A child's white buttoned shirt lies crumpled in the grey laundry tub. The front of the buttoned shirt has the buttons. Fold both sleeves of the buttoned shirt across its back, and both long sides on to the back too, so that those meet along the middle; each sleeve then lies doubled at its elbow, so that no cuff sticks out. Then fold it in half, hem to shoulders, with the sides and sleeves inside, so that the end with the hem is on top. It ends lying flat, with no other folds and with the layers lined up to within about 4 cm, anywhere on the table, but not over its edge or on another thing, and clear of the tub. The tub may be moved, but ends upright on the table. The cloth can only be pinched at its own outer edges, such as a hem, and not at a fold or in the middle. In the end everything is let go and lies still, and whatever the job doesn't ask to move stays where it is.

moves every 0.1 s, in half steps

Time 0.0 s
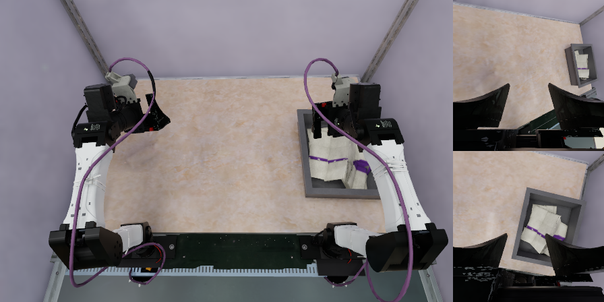C560 R576678373489569571598498517090 L446672376541555573589458482089

R519514518491500499494
R537526536481502497494
R564544564468502496485
R581544583463500494488
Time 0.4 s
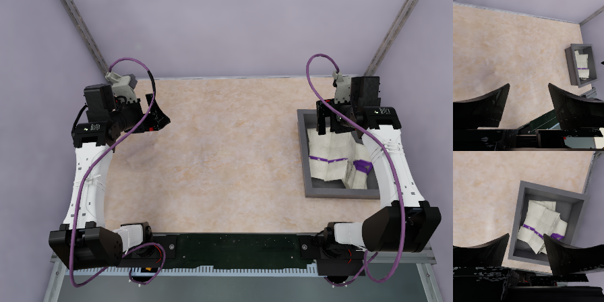C560 R583685379492579561599499514077 L446672376541555573589458482089

R591542591460498493481
R593546591456496495488
R593552584454496494481
R592556578450496495488
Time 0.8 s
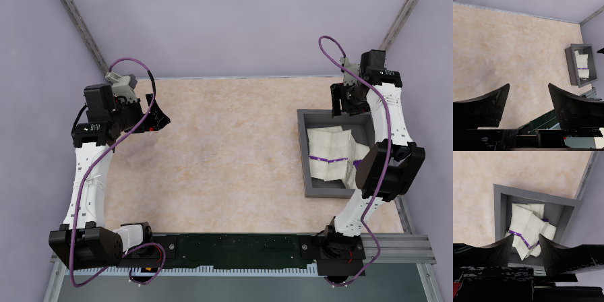C560 R599695397495590542599500512055 L446672376541555573589458482089

R582568560452496494483
R575576544454496494490
R554590514461496495493
R539594499468498496500
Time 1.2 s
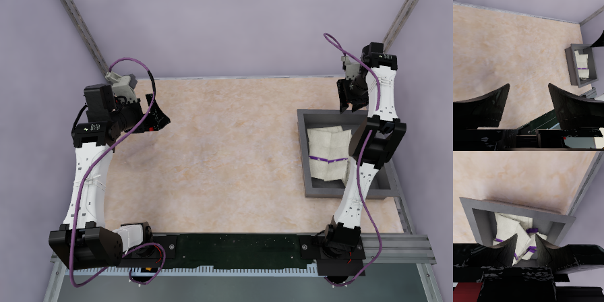C560 R609708409496596527599500513042 L446672376541555573589458482089

R521586482480498498500
R513574486490498498500
R509558492
R511526506505500496500
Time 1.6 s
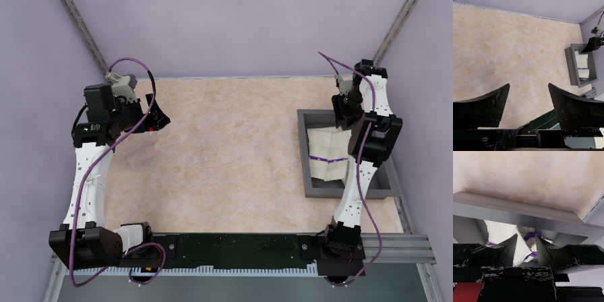C560 R610726404494599512599504514041 L446672376541555573589458482089

R515490520515500494500
R514478518513500494500
R512478508508500494500
R511474504507500495500
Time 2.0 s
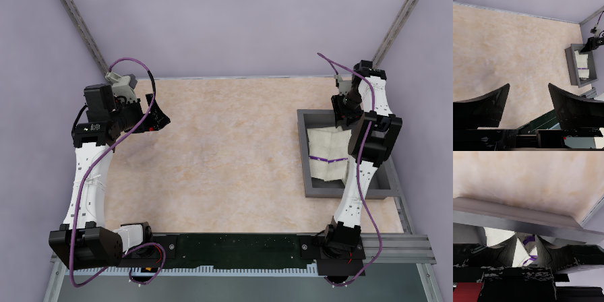C560 R610727406495599515599503514041 L446672376541555573589458482089

R510474502507500495500
R510474502507500495500
R509474501506500498500
R506476499
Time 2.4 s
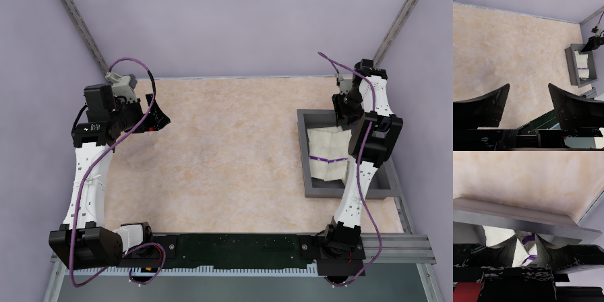C560 R611725407496599516599501514041 L446672376541555573589458482089

R504484498
R502494499
hold
hold
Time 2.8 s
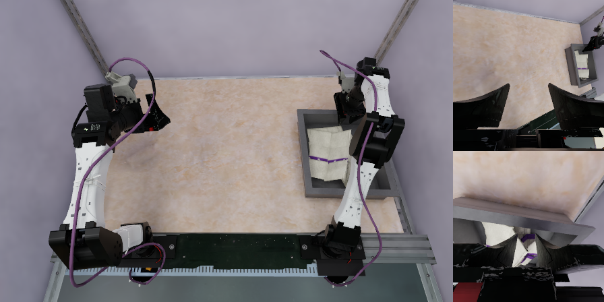C560 R612724407497598518599501514041 L446672376541555573589458482089

hold
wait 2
R499518498
R502534499
R504552500
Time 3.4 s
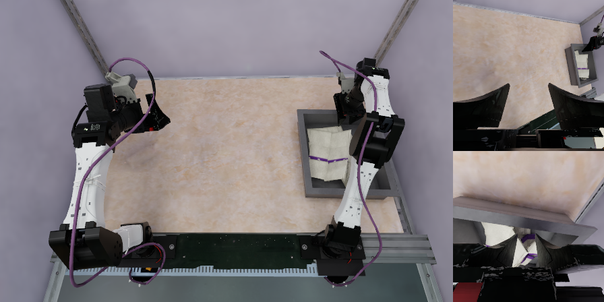C560 R612725406497599517599501514041 L446672376541555573589458482089

R506568499
R508564503
R508558508
R507546510
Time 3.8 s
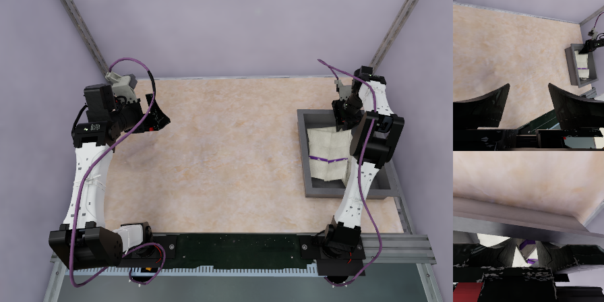C560 R612732404497599514599501513041 L446672376541555573589458482089

R504542515506498498500
R502536521507498497500
R501532522508498499500
R501532522508498499500
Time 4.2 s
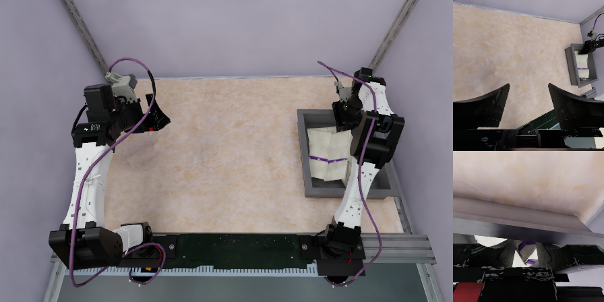C560 R613733403498599513599501513041 L446672376541555573589458482089

R501530522508498499500
R499530522508498499460
R499530522508498499460
R498530520507498501474
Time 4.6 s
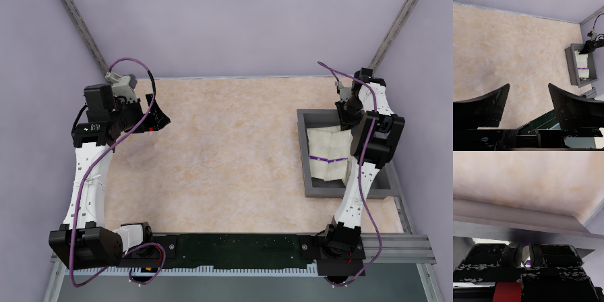C560 R613734404499599515599499513010 L446672376541555573589458482089

R498526516505500502490
R498524516505500502490
R496524517505498502490
R496514517
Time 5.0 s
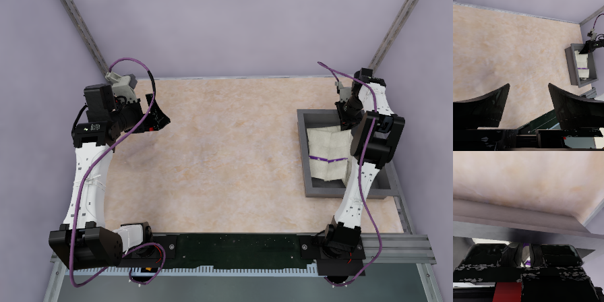C560 R613734404499599515599499513010 L445672376541555573589458482089

R498504516
R498504516
R498504516
R496506517
R496506517
R496506517
R498506516
R498504516
R498506516
R496488511505498502490 L467502494500494511500
R495472504508500503490 L434502487502488521500
R495440498510500502490 L385502480505478537500
R491408493512500503490 L353498472508474549500
R484368487519502498490 L351492466510476554500
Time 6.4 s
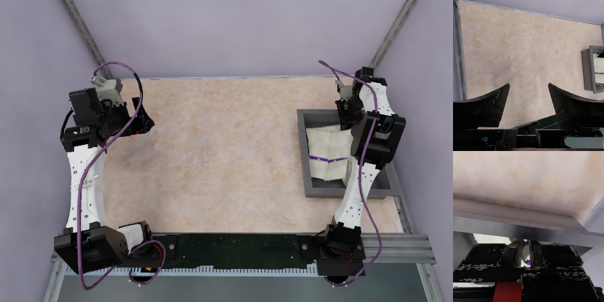C560 R613731404497598518599500513010 L429674374523560577595471494089

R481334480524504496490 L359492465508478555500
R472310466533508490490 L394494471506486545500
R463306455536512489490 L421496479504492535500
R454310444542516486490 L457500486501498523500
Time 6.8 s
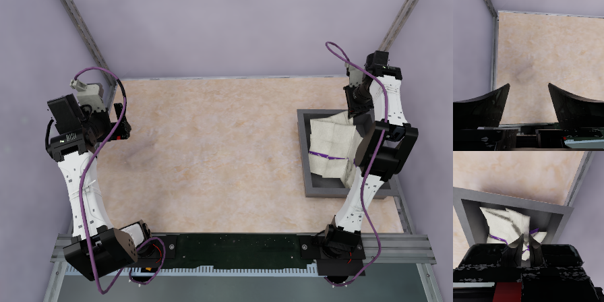C560 R610704402502593536599494511010 L412674371504560580599490503089

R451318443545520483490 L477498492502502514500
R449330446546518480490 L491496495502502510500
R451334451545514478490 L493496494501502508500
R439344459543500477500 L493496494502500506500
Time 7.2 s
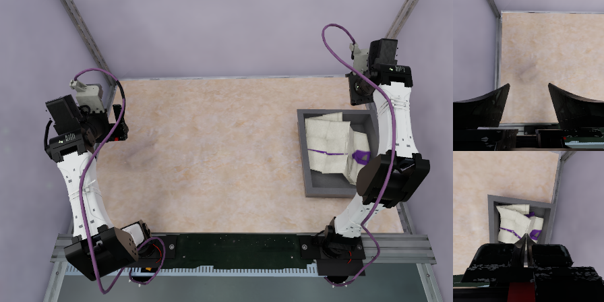C560 R601676395511580559598482506000 L411674371502561579600493502089

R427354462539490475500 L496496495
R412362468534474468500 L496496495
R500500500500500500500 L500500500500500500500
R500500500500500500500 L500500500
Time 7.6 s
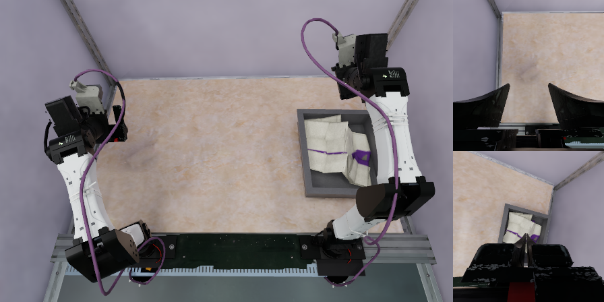C560 R589661393509570571595474514000 L411674370502560580600494502089

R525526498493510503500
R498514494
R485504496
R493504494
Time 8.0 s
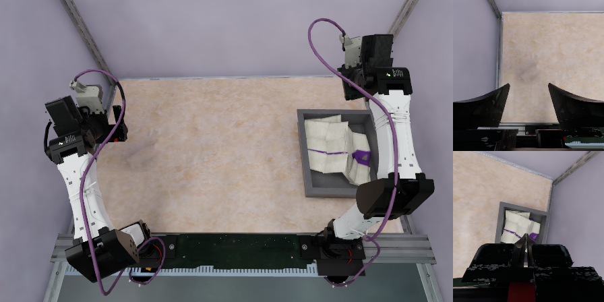C560 R592663393511571569596474512000 L411674370502560580600494502089

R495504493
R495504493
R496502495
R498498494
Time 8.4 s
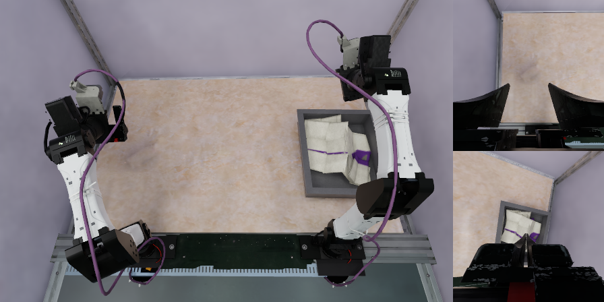C560 R592664393510572568596474513000 L411674370502560580600494502089

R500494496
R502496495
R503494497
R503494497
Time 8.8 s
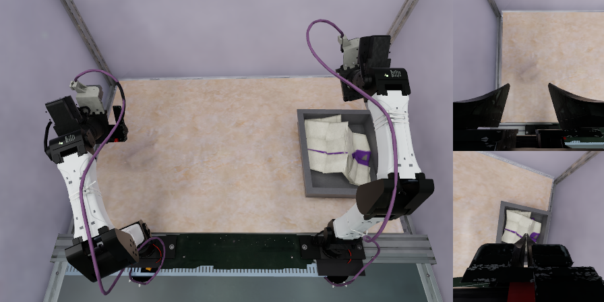C560 R592664393511572569596475512000 L411674370502561579600494502089

R501496497
hold
hold
hold
R509512492499516509514
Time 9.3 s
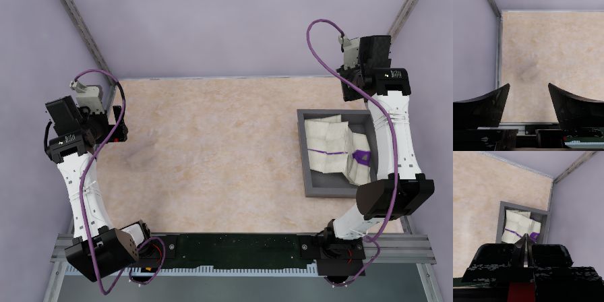C560 R592664393511572569596475511000 L411674370502561579600494502089

R520524485501532517507
R535542474501556528512
R551552472504574535500
R562556471507590541515
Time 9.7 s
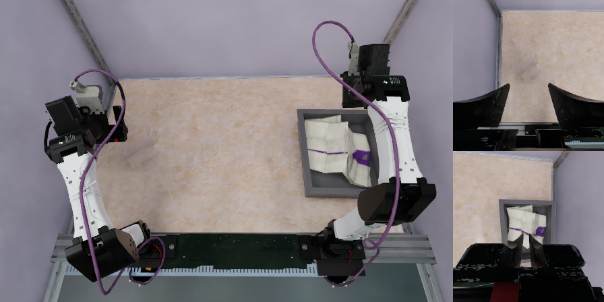C560 R594670388518575564598486489014 L411674370502561579600494502089

R570558470508600544510
R568560471508604544516
R567562469509606542510
R566564467506610534511
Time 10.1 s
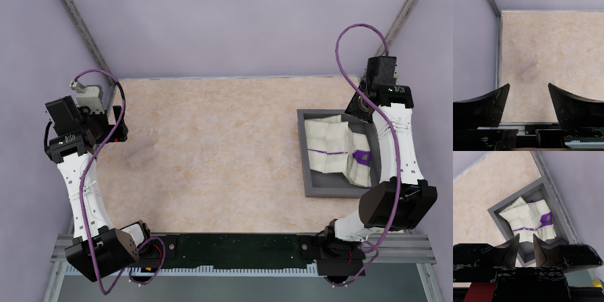C560 R604680382530579553583505444032 L411674370502561579600494502089

R566566465505610526505
R567568463499614513500
R568580456490616507500
R569590449480618500500
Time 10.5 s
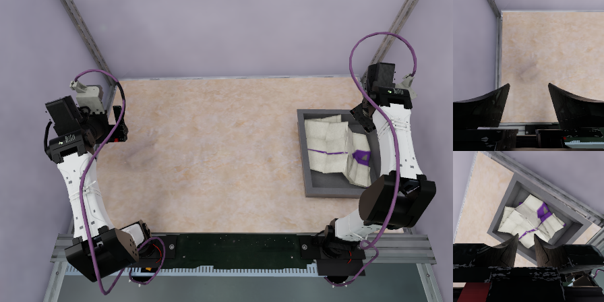C560 R611687379546582535544514411035 L411674370502561579600494502089

R573598442475618498500
R571592437473614494500
R571578437476610491500
R561570445482592488500
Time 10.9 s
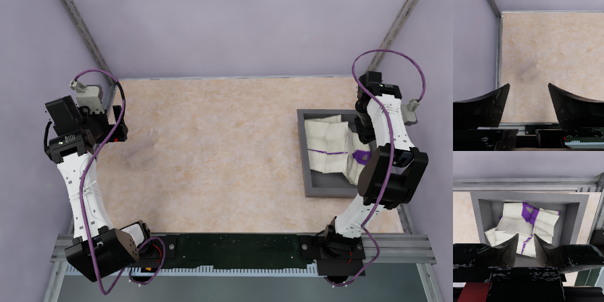C560 R619702373554584499494503400035 L411674370502561579600494502089

R550572450482576488500
R536572458485552489500
R525572463485532491500
R520562465484518494500
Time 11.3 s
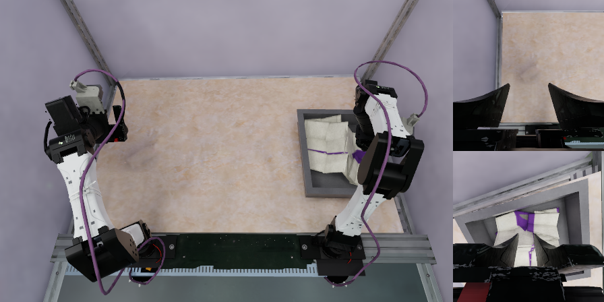C560 R622712370554583485469502405035 L411674370502561579600494502089

R517554469485510496500
R519536479487508495500
R518528477485506496500
R518522475483504496500
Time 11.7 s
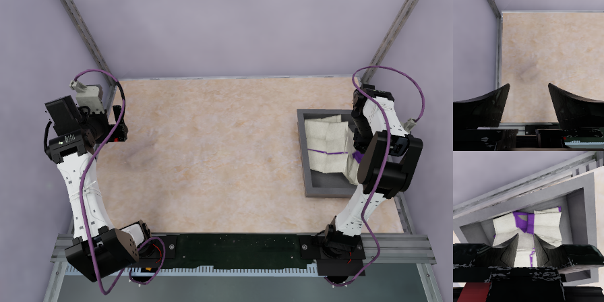C560 R622715370554583485467504406035 L411674370502561579600494502089

R516520471483504496500
R516520471481504497500
R515520470481504497500
R514518472484502498500
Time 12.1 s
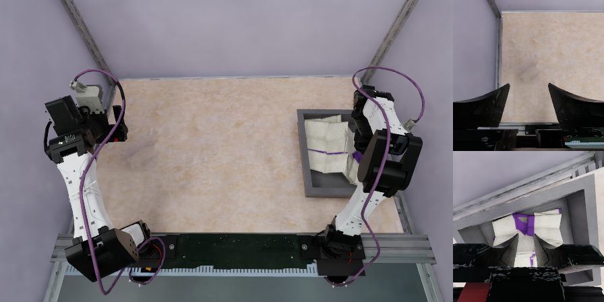C560 R624716370555582482466502406035 L411674370502561579600494502089

R508510477487502499500
R501502482491500499500
R498498490
R498498496
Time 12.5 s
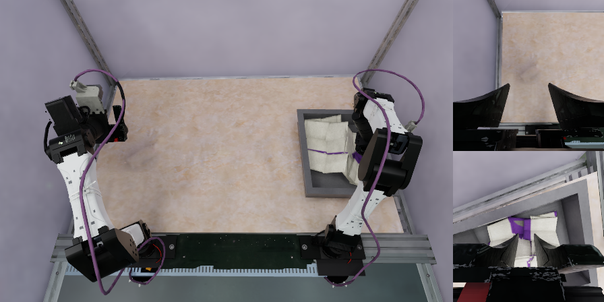C560 R625717367555580478465498406035 L411674370502561579600494502089

hold
hold
hold
R499498503
R497498503
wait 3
R508514503498502501500
R517530504494502501500
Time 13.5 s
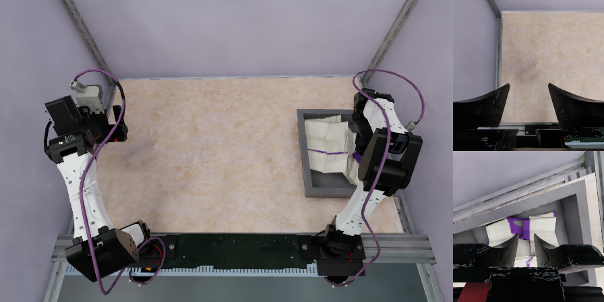C560 R625718366555580476465496406035 L411674370502561579600494502089

R522548506490504502500
R527556508490504502500
R524548511
R517538514
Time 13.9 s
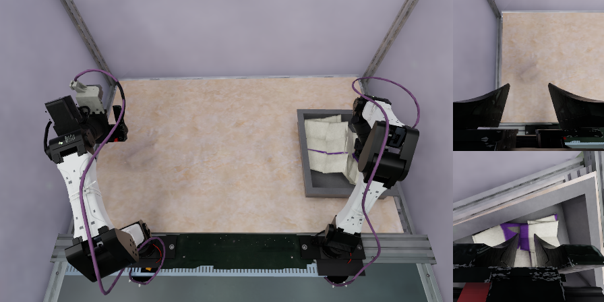C560 R627726365552579468463488408035 L411674370502561579600494502089

R512526517507498497500
R507524510506498498500
R504520505
R503516501
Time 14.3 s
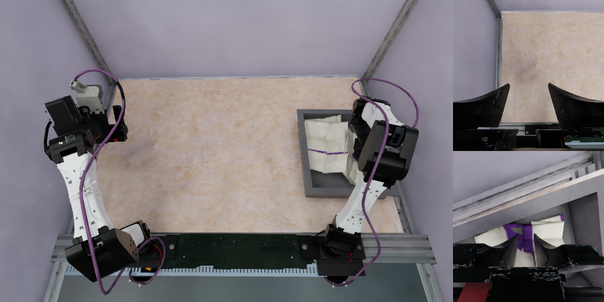C560 R628729367553580471463491408035 L411674370502561579600494502089

R504512500
R504510498
R504510498499498498464
R504508498499498498464
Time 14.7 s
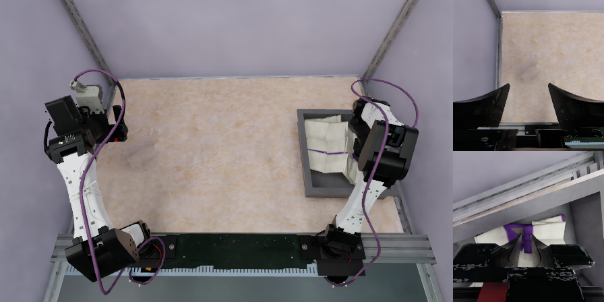C560 R628730367553580471463491407016 L411674370502561579600494502089

R504506498499500498478
R503504501502500499489
R503502501502500499489
R502502499500500500489
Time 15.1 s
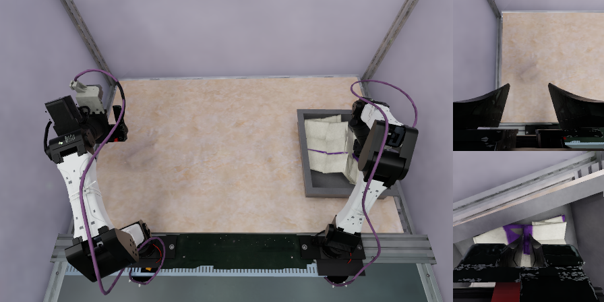C560 R628731367554579472464491407011 L411674370502561579600494502089

R502488499
R501478502
R501478502
R501478502
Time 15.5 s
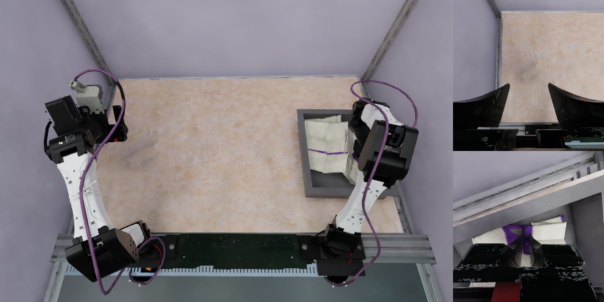C560 R628731366554579471464491407011 L411674370502561579600494502089

R500480504
R501480506
R501480508
R501482506
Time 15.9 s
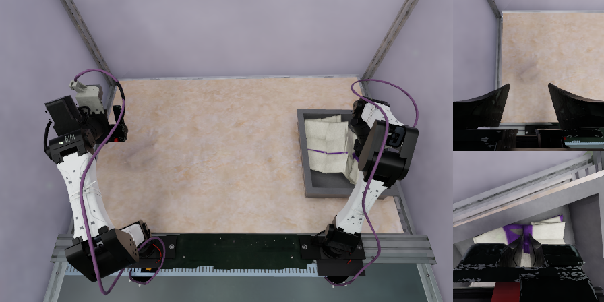C560 R628730367554579471464490407011 L411674370502561579600494502089

R502486504
R500492500
R500494500
R501494502
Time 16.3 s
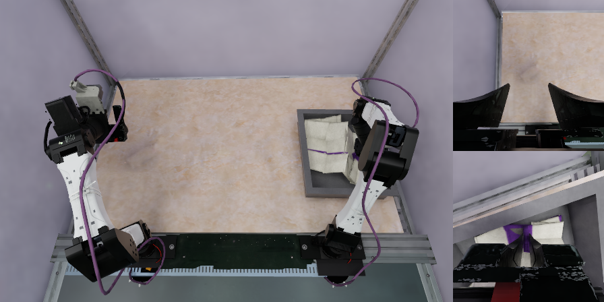C560 R628729367554579470464490407011 L411674370502561579600494502089

R501494502
R502494504
R501496502
R501496502
R501496502
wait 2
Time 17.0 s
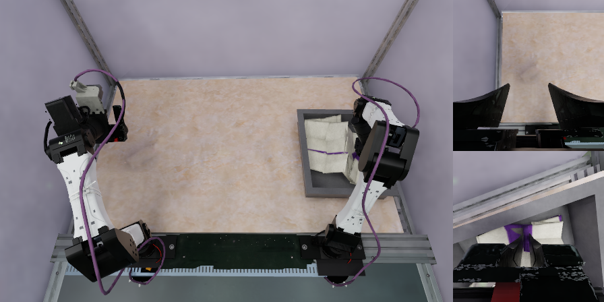C560 R628728367554579471464491407011 L411674370502561579600494502089

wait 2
R494484502509498496490 L478492514
R489466505517496495490 L454484530501500502500
R479442507528492490490 L423472553
R474430505535490489490 L408470564
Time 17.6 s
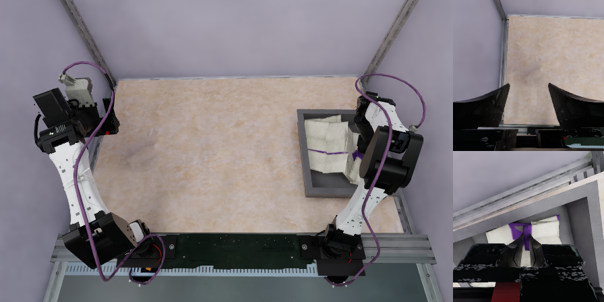C560 R628720367556580480464502407011 L402671376500560580600493506089

R463424505540484487490 L413470561502508506500
R456420510543478488490 L424474552501510506500
R449414509545474489490 L453482533500510504500
R448408511548470490490 L473486523499510503500
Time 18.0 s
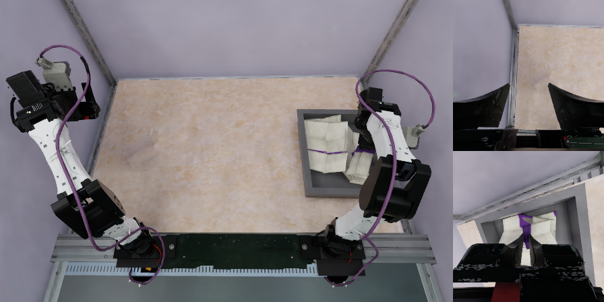C560 R622703366562578504473526407011 L388666385498559581600495506089

R443406509550466489490 L492496508498508501500
R439404511551462491490 L502502499498508501500
R436404512551460493490 L507504495498506501500
R434404518550458494490 L505504496498506501500
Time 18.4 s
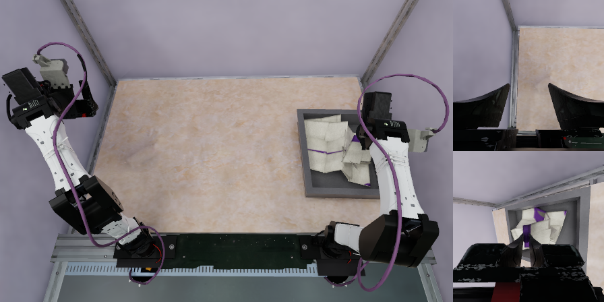C560 R615683363565567535489554416011 L387665386500559581600495504089

R426408525547454497490 L505504496
R418412531542450497490 L505506496
R402420544532442499490 L503504497
R388422554524436501490 L504504498
